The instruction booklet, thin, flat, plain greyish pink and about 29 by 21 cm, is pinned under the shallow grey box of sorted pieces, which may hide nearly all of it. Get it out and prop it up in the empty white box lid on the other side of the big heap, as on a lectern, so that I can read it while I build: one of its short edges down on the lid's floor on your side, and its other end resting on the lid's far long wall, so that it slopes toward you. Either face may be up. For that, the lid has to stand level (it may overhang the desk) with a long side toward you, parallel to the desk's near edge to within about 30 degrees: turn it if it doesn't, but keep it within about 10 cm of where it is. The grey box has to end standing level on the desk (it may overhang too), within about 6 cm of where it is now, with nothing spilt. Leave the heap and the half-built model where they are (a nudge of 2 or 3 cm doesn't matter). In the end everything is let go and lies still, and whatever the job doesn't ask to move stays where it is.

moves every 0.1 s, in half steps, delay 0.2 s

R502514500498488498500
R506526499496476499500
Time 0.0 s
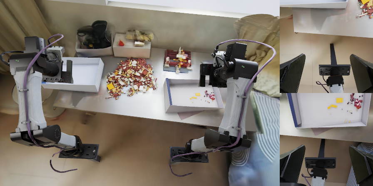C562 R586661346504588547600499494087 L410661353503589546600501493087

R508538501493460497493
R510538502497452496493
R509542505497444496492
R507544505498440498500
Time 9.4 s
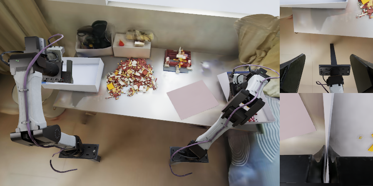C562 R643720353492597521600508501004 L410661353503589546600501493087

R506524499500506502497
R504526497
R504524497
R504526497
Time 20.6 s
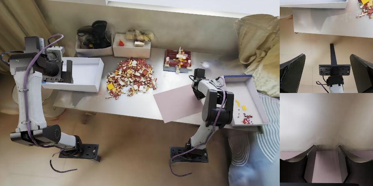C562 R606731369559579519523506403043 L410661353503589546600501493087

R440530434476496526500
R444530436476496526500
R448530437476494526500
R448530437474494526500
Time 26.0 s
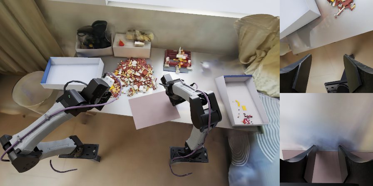C562 R565731358553583517524505403043 L448681340502576565581537454061

R516502498 L502494500
R514502498 L502494500
R514504496 L502494500
R500508486493502507500 L502494500
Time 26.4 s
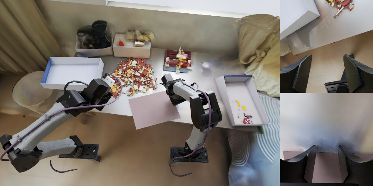C562 R566731359553583518524505403043 L448681340503576565581537454061

R487514478488504516500 L502494500
R469516466487506518500 L502494500
R453518458483506521500 L500494500
R444516452483508521500 L500494500
R437516447483506521500 L498494500
R431516444481504519500 L498494500
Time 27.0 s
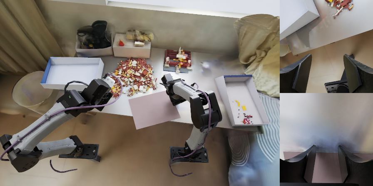C562 R565731359553583517522506403043 L448681339503576565581537454061

R433516443480506517500 L498494500
R437516443478506517500 L498494500
R441516442478508517500 L498494500
R461504457483504511500 L498494500
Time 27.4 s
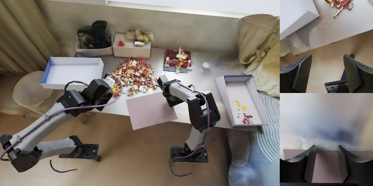C562 R559731356552583517521507403043 L448681339503576565581537453061

R480492473489502506500 L498494500
R496482484492500501500 L498494500
R505474495495498497500 L498496500
R516446498494490499500 L509504495505504503500
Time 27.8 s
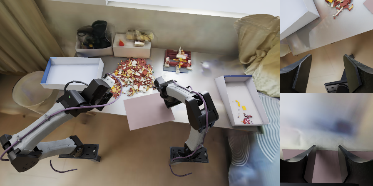C562 R556731355552584517520507402043 L448680340503576565581537454061

R526420500490480501500 L521512491507506507500
R526416500492480501500 L519512491509506507500
R540402500493474505500 L517520493511504508500
R550394497493468507500 L519528495512502510500
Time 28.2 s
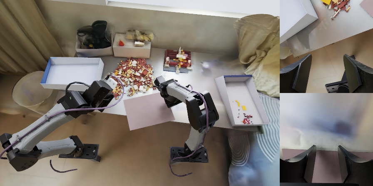C562 R558728356552584517525504403043 L452679338506574567577539450061

R544404494493468507500 L518528495511500508500
R549414493493464507500 L524528496515500508500
R553428492491460507500 L528532496518502510500
R565438490491458509500 L537536492520506511500
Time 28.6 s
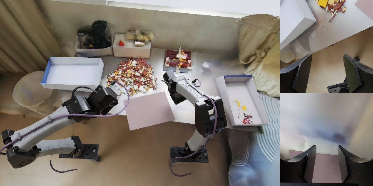C562 R566720356547586520535502406043 L455681336506571570572545448061

R568444494493456509500 L542538494520506513500
R562452495496454511500 L544536494524506513500
R556456496498452510500 L545538491526506512500
R556458498499452510500 L549538489528508512500
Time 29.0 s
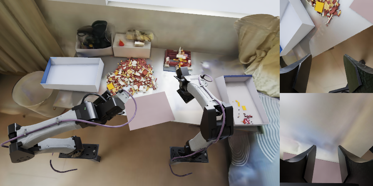C562 R578715354541589519548497412043 L463686332508566575564554445061

R555456500501452510500 L551538486528510514500
R555454502503452510500 L553538486533512515500
R555454504505452509500 L554540482535512515500
R557450506507452509500 L555540478537516517500
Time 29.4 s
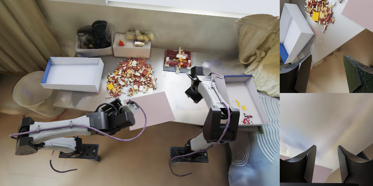C562 R588715353533593519561495421043 L473691328511558581552565445061

R558444512509452509500 L559540475539518518500
R561440517509450509500 L557538473540520522500
R564440521509450507500 L557536473542522524500
R567450512505448507500 L552534472542522524500
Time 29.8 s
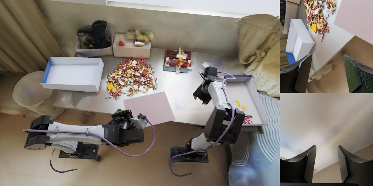C562 R599713352524595522573497432043 L484698322518547587539578450061

R567462502499446510500 L552532470544524524500
R566462498498446510500 L550532466544524524500
R564460496498446510500 L549532464544524526500
R556460496498448510500 L547532465542524524500
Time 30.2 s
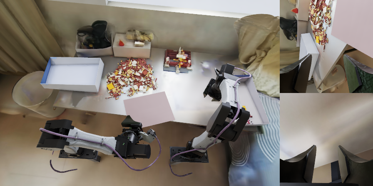C562 R612710353517595525584499446043 L494704315527534590521589460061

R552464494498450510500 L546532467542522522500
R549468493498454510500 L539534474537518519500
R547470491499456510500 L533534479533514515500
R547472489499460510500 L524534484526510510500
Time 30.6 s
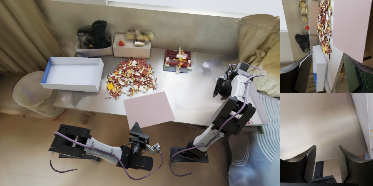C562 R624709354509597524593501463043 L503711308538522590504597475061

R545472489499462510500 L516536487522508509500
R545476491499466510500 L507542493517506506500
R545482491499466510500 L500548498513504504500
R541488490501470510500 L494548501510502502500
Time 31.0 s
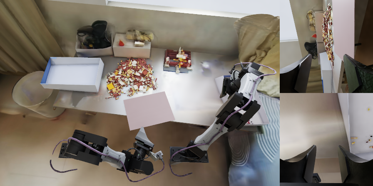C562 R634709353503598522597503476043 L509717305543515589496599485061

R535488491501474510500 L490542503508500501500
R525486490503478510500 L488538504506500501500
R515480494505482507500 L484528504
R509478495505484507500 L482528505
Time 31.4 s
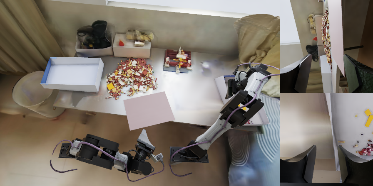C562 R642712353498598520599505486043 L511724304545513588495599488061

R508478497505488507500 L482526505
R510478499505488507500 L482530505
R507480495505490507500 L482530505505498503500
R507480493505490507500 L484528504505498503500
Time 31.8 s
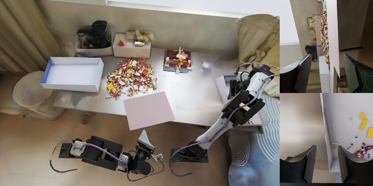C562 R645713353496598519599506490043 L511726304546512588496599489061

R507478493505490505500 L484528504
R505476495505492505500 L486522504
R499476496505492505500 L486514504
R495474497505494505500 L486510504
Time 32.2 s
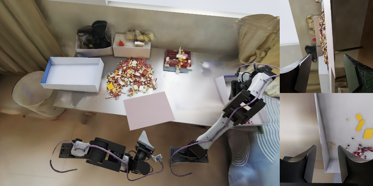C562 R648714353495598519599506492043 L511730305546512588494599490061

R493474495505494505500 L486508504
R493472497507496505500 L486508504
R493472497507496505500 L486510504
R493472497507496505500 L486510504
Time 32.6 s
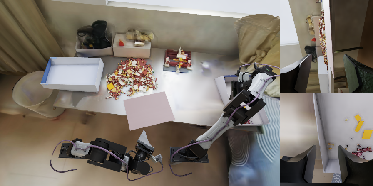C562 R648714353495598518600506493043 L511730305546512588495599490061

R493472497507496505500 L486510504
R493472497507496505500 L486508504
R493472497507496505500 L486508504
R495476497505496505500 L488508504
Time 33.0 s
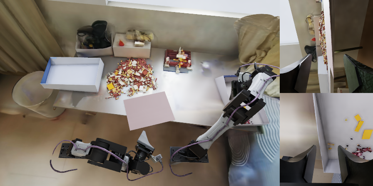C562 R648714353495598518600507493043 L511730305546511588495599490061

R495480497505496503500 L488506502
R496488499 L488508504
R494494499 L488508504
R496494499 L488508504
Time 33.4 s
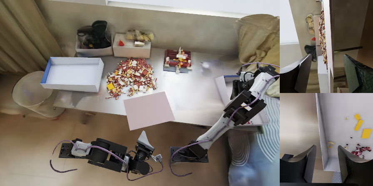C562 R648712352493598520599509494043 L510730305545511588496599490061

R496494499 L488506504
R496494499 L488506504
R496494499 L488506502
R496494499 L490506501
R496494499 L490506503
R498494498 L490508501
R498494498 L490508501
R498494498 L490506501
R500494498 L490506501
R500494498 L490506501
R497512505500500498506 L500508528
R493532509500500498506 L510510553501494504500
R490552514500500498511 L521512576499494504500
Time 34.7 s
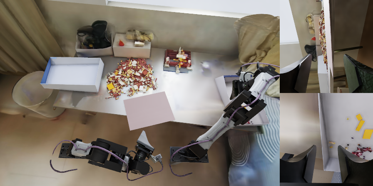C562 R647712352492598520599510495045 L510730305545511589496599490061

R491562524503500495508 L533510588496494503500
R497558531507500493509 L544506578496498499500
R498556539509500491505 L547506568496502499500
R502546538509502491500 L540508551496506501500
